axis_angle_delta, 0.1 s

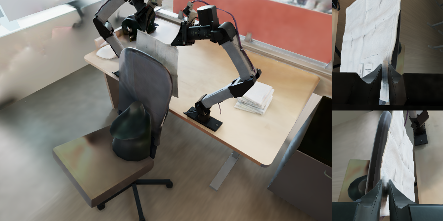R -38 -113 442, -13 94 -31, 91 -1 -41, 9. L -5 99 427, -37 -84 -39, -73 1 68, 9. Camera -783 -674 965, 53 44 -73, 63 -78 -1

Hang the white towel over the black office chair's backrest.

right position: -4.0 0.3 6.2; rotation: 0.05 0.98 -0.17 18.3; gripper: 0.0
left position: -5.4 0.6 7.1; rotation: 0.04 1.00 -0.04 12.9; gripper: 0.0
